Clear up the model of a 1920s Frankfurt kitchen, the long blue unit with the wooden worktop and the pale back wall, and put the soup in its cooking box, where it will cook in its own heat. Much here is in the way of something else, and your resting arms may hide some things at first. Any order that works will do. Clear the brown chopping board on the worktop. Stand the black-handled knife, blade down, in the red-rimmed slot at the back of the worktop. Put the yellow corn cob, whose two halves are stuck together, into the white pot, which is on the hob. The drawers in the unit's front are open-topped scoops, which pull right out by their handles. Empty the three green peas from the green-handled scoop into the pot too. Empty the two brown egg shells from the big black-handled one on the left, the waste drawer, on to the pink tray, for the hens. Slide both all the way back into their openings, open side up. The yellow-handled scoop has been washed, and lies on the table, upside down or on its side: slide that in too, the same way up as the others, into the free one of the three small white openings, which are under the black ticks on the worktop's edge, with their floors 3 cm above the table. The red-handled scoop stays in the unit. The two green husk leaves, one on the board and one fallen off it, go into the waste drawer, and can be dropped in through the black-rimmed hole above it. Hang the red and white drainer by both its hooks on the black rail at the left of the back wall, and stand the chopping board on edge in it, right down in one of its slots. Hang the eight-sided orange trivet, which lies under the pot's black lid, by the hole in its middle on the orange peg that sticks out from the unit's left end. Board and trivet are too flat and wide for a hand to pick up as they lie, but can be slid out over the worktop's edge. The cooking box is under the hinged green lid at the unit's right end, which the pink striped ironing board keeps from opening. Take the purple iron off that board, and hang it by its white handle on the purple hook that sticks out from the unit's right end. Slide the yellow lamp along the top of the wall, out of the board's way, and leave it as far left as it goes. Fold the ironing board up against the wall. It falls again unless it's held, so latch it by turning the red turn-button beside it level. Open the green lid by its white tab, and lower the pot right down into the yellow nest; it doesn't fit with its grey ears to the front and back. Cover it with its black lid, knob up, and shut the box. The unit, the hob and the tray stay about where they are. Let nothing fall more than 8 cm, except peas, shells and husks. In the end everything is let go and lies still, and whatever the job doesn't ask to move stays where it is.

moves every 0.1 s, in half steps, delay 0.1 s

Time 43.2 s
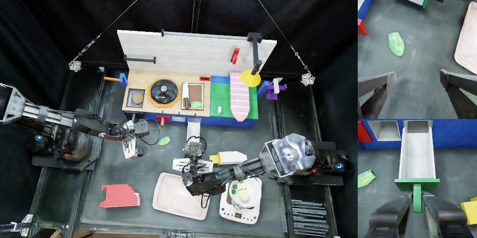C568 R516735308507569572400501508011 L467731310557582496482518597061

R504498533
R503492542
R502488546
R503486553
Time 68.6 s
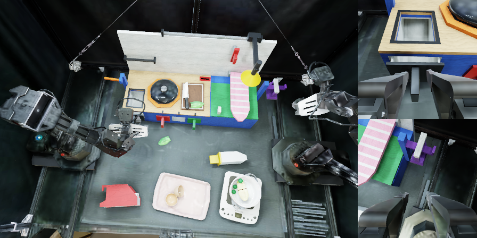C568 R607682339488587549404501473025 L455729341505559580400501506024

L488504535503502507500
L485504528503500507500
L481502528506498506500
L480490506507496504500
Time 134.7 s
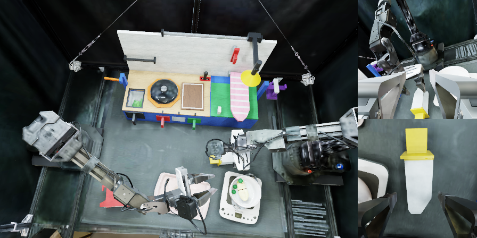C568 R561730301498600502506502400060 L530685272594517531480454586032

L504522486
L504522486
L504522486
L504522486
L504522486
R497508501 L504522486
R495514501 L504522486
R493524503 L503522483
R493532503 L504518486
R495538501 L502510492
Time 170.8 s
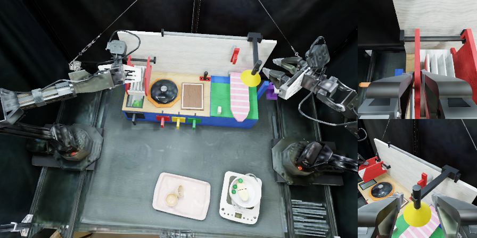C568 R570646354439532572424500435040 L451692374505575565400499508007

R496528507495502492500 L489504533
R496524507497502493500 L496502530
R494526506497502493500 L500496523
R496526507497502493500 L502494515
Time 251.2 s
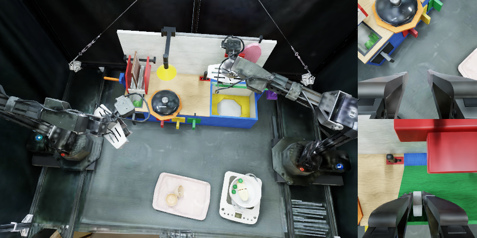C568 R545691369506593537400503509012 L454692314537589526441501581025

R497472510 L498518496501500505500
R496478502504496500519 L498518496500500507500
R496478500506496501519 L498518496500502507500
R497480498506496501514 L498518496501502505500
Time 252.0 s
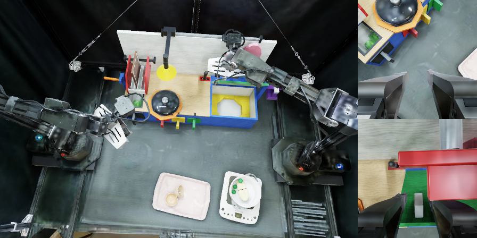C568 R544689372505593536400502510029 L454692314537589526441501581025

R496470472504494500500 L498518496501500505500
R497454451504494500500 L499518497501502505500
R494446429521494501500 L498518496501502505500
R491448415535492500500 L498518496501500505500
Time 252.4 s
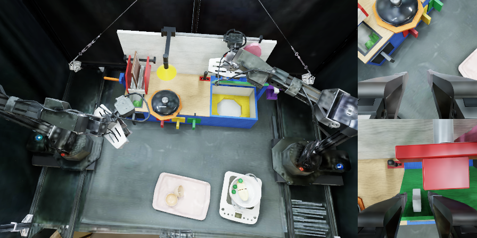C568 R545686369506593538401501512029 L454692314537589526441501581025

R494482421554490496500 L498518496500500507500
R496510437569490490500 L498518496500502507500
R496526449577490488500 L498518496500502507500
R497528451580490488500 L499518495500502507500
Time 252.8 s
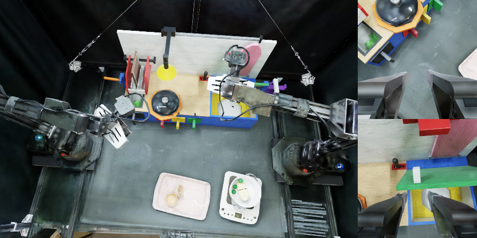C568 R544686359508576565401499513029 L454692314537589526441501581025

R502518489561490488500 L499518495501502505500
R503512525543490487500 L499518495501500505500
R508504561523494488500 L498518496500500507500
R508498575512496491500 L498518496500502507500
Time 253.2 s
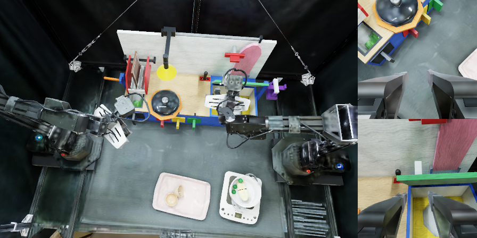C568 R543690359507550586401498510029 L454692314537589526441501581025

R508486575507496492500 L498518496500502507500
R504472570506496494500 L498518496501500505500
R502468558505496496500 L498518496501502505500
R502472546505496496500 L499518497501500505500
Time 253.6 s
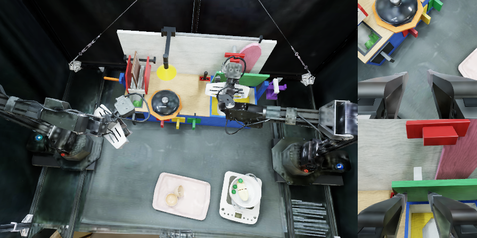C568 R544689372508549587400499510029 L454692314537589526441501581025

R500476523505496496500 L499518497501500505500
R498480511505496496500 L498518496500502507500
R497482501505496496500 L498518496500502507500
R498484499505498496500 L498518496500500507500
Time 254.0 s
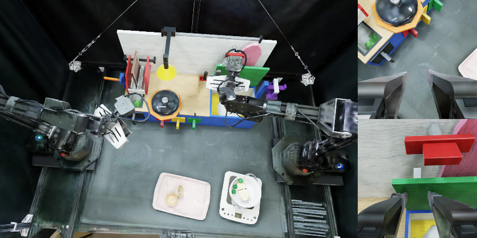C568 R545688377508549587400499509029 L454692314537589526441501581025

R498484499505496496500 L498518496500500507500
R498486499505496496500 L499518495501500505500
R498484499505496496500 L499518495500500507500
R498486499505498496500 L498518496500502507500
R499484497505496496500 L499518497501502505500
R499484497505498496500 L499518497501502505500
R499484497505496496500 L498518496501502505500
R499486497505496496500 L499518497500500507500
R499484497505496496500 L498518496502500508500
R499486497505498496500 L498518496500500507500
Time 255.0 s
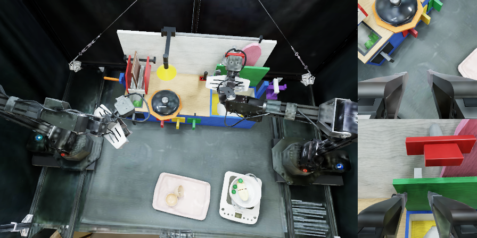C568 R544688377508548587400499509029 L454692314537589526441501581025

R499484497505498496500 L499518497501502505500
R499486497505496496500 L499518497501502505500
R498484496505496496500 L499518497501500505500
R498486496505496496500 L499518497501500505500
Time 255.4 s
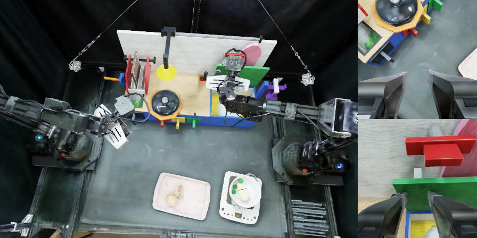C568 R545688377508548587400499509029 L454692314537589526441501581025

R499486497505498496500 L498518496500500507500
R499486497505498496500 L498518496500502507500
R498472473504498498500 L498518496500500507500
R495460450 L498518496500500507500
R493464395490494501500 L498518496501500505500
R493474353478490501500 L498518496501500505500
R500500331465486500500 L499518497501502505500
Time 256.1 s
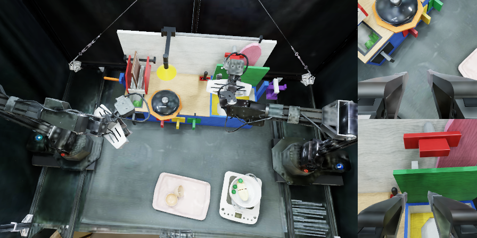C568 R545686367509552585401499511029 L454692314537589526441501581025

R506524328457486497500 L498518496500502507500
R512538330455484494500 L498518496500502507500
R520546329453484493500 L498518496500500507500
R520550329453484493500 L498518496500500507500
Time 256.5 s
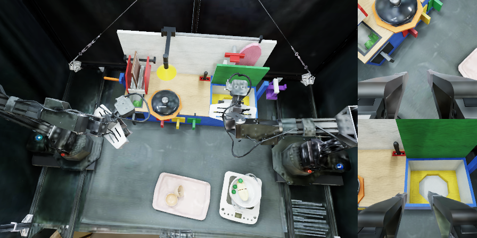C568 R545690339504573569400500506029 L454692314537589526441501581025

R522554329453484493500 L498518496501500505500
R523554331453484493500 L498518496501500505500
R526552331453484493500 L499518497501500505500
R526554331453482493500 L498518496500502507500
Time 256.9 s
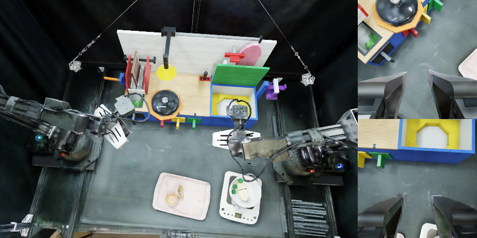C568 R547699310503590544400503500029 L454692314537589526441501581025

R526554331452482494500 L498518496500502507500
R526554331452482494500 L498518496500500507500
R529558333455482494500 L498518496500500507500
R529562361464484494500 L498518496500500507500
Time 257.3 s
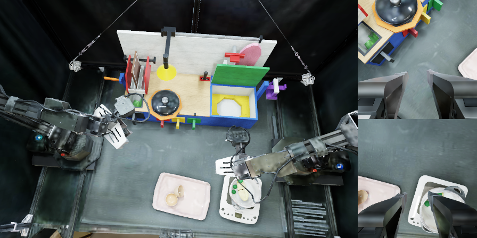C568 R550708282501599515400502494029 L454692314537589526441501581025

R525568389471486494500 L498518496501500505500
R521560438484490495500 L498518496501500505500
R520550470496490495500 L498518496500500507500
R519530488500490496500 L498518496500502507500
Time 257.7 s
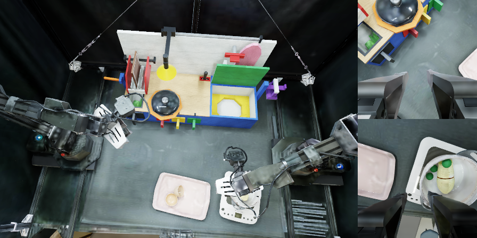C568 R551718266502600498400502491029 L454692314537589526441501581025

R521518489503490495500 L498518496501500505500
R518510490502490497500 L499518497501500505500
R520508491502490497500 L499518497501500505500
R519504493502490497500 L498518496500502507500
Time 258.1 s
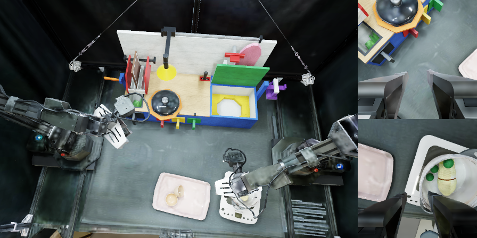C568 R551720265503600498400502491029 L454692314537589526441501581025

R519504493502490497500 L498518496500502507500
R519504493502490497500 L498518496500500507500
R519506493502490497500 L499518495500500507500
R519504493502490497500 L498518496501500505500
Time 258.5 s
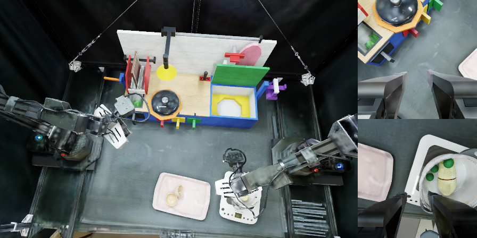C568 R551720265502600498400502491029 L454692314537589526441501581025

R519504493502490497500 L499518497501502505500
R518506494502490497500 L499518495500502507500
R516504493504490498500 L498518496500500507500
R518504494504490498500 L498518496500500507500
R519504493502490497500 L499518497501500505500
R519504493502490497500 L499518497501500505500
R519504493502490497500 L499518497501502505500
R519504493502490497500 L498518496500500507500
R517504492502490497500 L498518496500500507500
R519510495504488498500 L499518495500502507500
R522516495504488498500 L499518495500500507500
R525524494507484497500 L499518495501502505500
R525530494507484497500 L498518496501500505500
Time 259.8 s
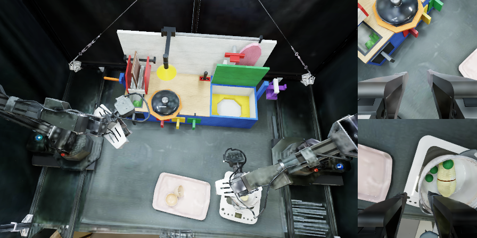C568 R552721265503600499400502490029 L454692314537589526441500581025

R523534493505484496500 L500518496501502505500
R522538495505486496500 L499518495500502507500
R520536494505488496500 L498518496500500507500
R519532493504488498500 L498518496500500507500
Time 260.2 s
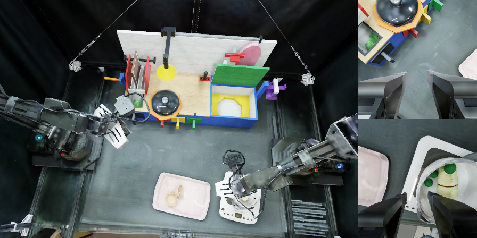C568 R552726266503600500401503488029 L454692314537589526441500581025

R518520494502488497470 L499518495500502507500
R519512495502490497470 L499518495500502507500
R519506495502490497484 L499518495500502507500
R518506497504490498500 L498518496501500505500
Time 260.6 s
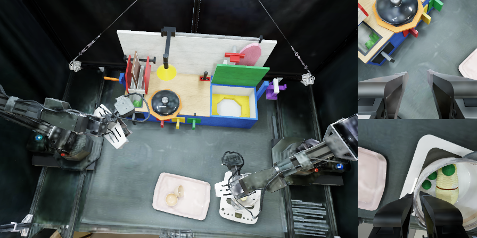C568 R552729265503600500401503488005 L454692314537589526441500581025

R519506495504490498500 L499518497501500505500
R518506497504490498500 L499518495500502507500
R518506497502490497496 L499518495500502507500
R518506497504488498496 L499518495500500507500
R518506497504490498496 L499518497501500505500
R518506497504490498496 L499518497501502505500
R518506497504490498496 L500516496501502505500
R518506497504490498496 L498518496500500507500
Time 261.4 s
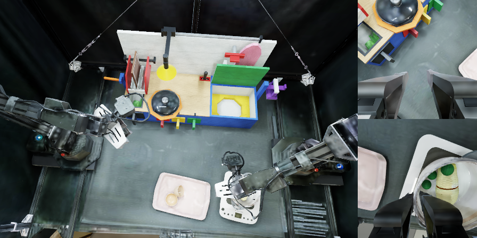C568 R553729265503600500401503488005 L454692314537589526441501581025

R518506497504488498496 L498518496500500507500
R518506497502488497496 L498518496500500507500
R518506497502490497496 L499518495500502507500
R518506497504490498496 L499518495500502507500
R518506497504490498496 L499518495501502505500
R518506497502490497496 L499518497
R518506497502488497496 L499518497501500505500
R518506497504490498496 L498518496500500507500
R518506497504490498496 L498518496500502507500
R519484495504490498496 L498518496500500507500
R522464495503490499496 L498518496500500507500
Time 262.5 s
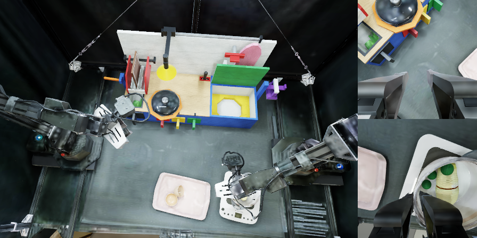C568 R553729265503600500401503488004 L454692314537589526441501581025

R522434499502486501497 L498518496500500507500
R516416500501482503497 L498518496501500505500
R505414531501460503498 L499518497
R499422563502440501498 L500518496501502505500
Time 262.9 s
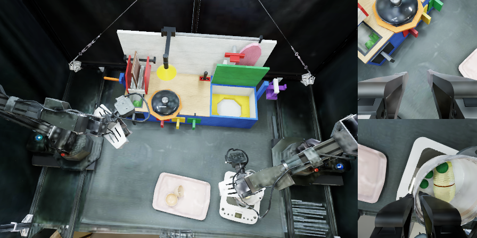C568 R555721266504600500401504486003 L454692314537589526441500581025

R497434590500432500498 L499518495500502507500
R501440594500428500498 L498518496500500507500
R509444592500426500498 L498518496500500507500
R515446591502426501498 L498518496500500507500
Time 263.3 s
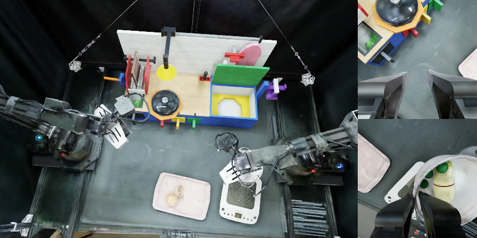C568 R554710280504600501414504449003 L454692314537589526441501581025

R520448590502426501498 L499518495500502507500
R524448587502426501498 L499518495500502507500
R529452583500426500498 L499518495501502505500
R528456580502426501498 L499518497
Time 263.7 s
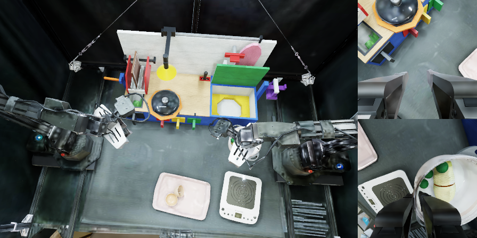C568 R559702299504600502450503413003 L454692314537589526441501581025

R528466578502426501498 L499518497501500505500
R524470576502426501498 L499518495500500507500
R523476575500428500498 L498518496500500507500
R521482574500426500498 L498518496500500507500
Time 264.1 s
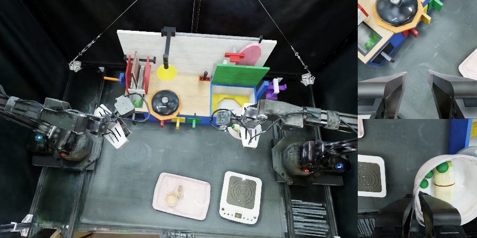C568 R564697315503600502493502400003 L454692314537589526441500581025

R517490571500426500498 L498518496501502505500
R515496572500426500498 L499518497501502505500
R516502570500426500498 L499518495500500507500
R517506571500426500498 L499518495500500507500
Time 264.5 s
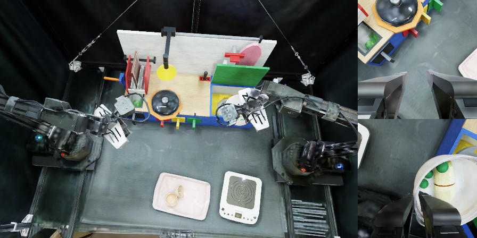C568 R568696330502600502537501407003 L454692314537589526441501581025

R518508570500426500498 L498518496500500507500
R520508571500426500498 L500516496
R518518563498440499498 L498518496501502505500
R516530554498456499498 L498518496501500505500
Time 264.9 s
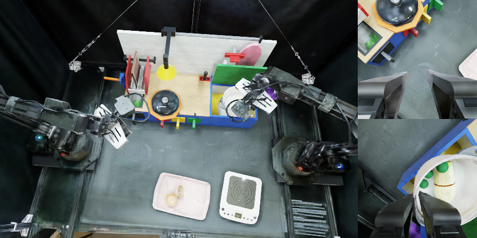C568 R571698343501600502570501429003 L454692314537589526441500581025

R507534535498474499498 L499518495500500507500
R505532519497486498498 L499518495500502507500
R502524501497490498498 L499518495500502507500
R501514491497492498498 L499518495501502505500
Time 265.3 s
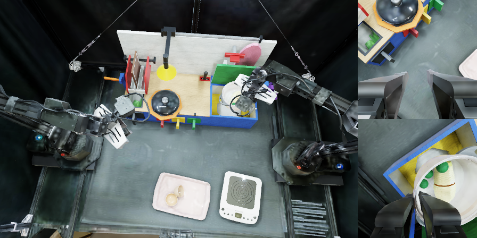C568 R573703353500600502580501440003 L454692314537589526441500581025

R501508487497492498498 L499518495
R501506487497492498498 L498518496501500505500
R502506485497492498498 L498518496500500507500
R502506485497492498498 L500518496500502507500
R502506485497492498498 L498518496500502507500
R501504487497492498498 L500516496
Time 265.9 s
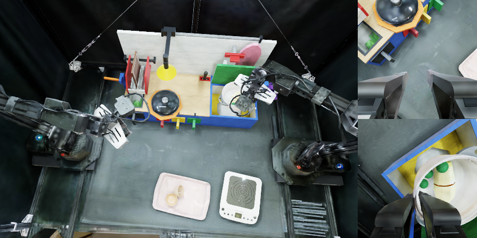C568 R573704353500600502580501440003 L454692314537589526441500581025

R502504485497492498498 L499518495501502505500
R501504487497492498498 L499518495
R501504487497492498498 L499516497
R501504487497492498498 L499516497
R501504487497490498498 L498516496
R502510489497492498498 L498518496500500507500
R501518494498492499498 L498518496500500507500
R502526497498494499498 L499518497501500505500
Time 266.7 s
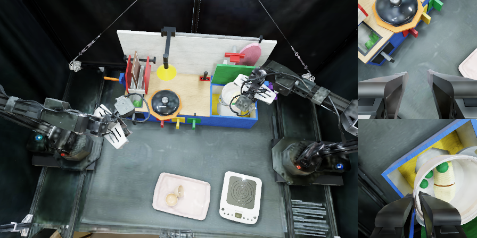C568 R573704354500600502580501441003 L454692314537589526441500581025

R504528500497494501498 L498518496501500505500
R504536498496492500498 L498518496501500505500
R505544496496492500498 L498518496500502507500
R503554490497492498498 L499516495500502507500
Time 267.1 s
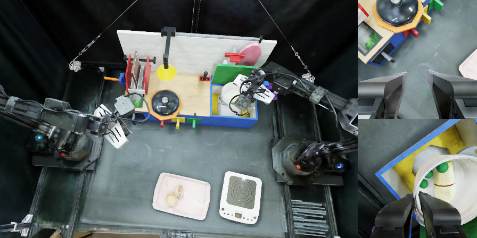C568 R573709356499600502580502440003 L454692314537589526441500581025

R501562487497492498498 L498518496500500507500
R500566484497492498498 L498518496501500505500
R500564484497492498498 L499518497
R501556482497492498498 L500518496500502507500
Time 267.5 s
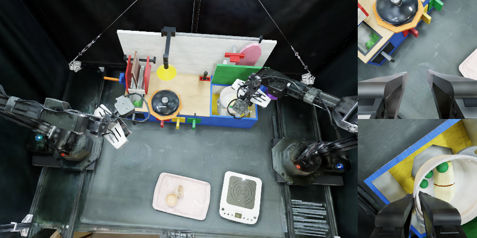C568 R574719356498600502580502440003 L454692314537589526441500581025

R501546482497492498498 L498516496500500507500
R501540482498492496498 L498518496500500507500
R501538482498490496498 L499518495501502505500
R503536480498490496498 L500518496
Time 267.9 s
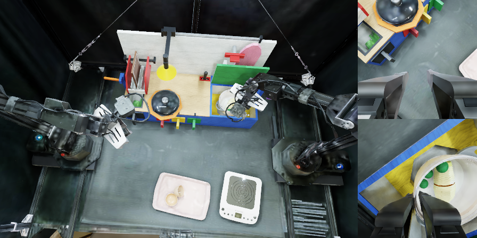C568 R574726356499600502580502439003 L454692314536589526441500581025

R503534480497490498498 L500516496
R503528476498492499498 L498518496500500507500
R505526473498492499498 L499516495
R506524471498492496498 L498518496500500507500
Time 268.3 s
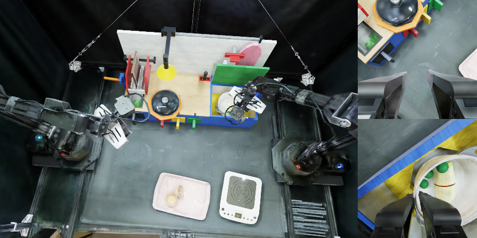C568 R574731355498600502580503440003 L454692314537589526441500581025

R506520471498492496498 L499518495500502507500
R507514474498492496498 L500516496
R507514476496492495498 L500518496
R506512475496492495498 L500516496
